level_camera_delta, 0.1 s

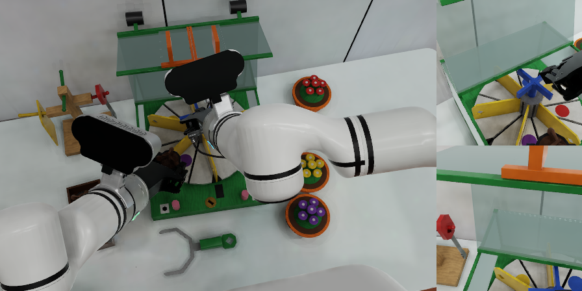R -29 623 353, -25 77 59, 92 0 39, 0. L -81 625 261, 25 75 61, 92 1 -40, 36. Camera 782, 0 90 43, 100 0 0

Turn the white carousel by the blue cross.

R490514495497499499500 L467487485500510501493
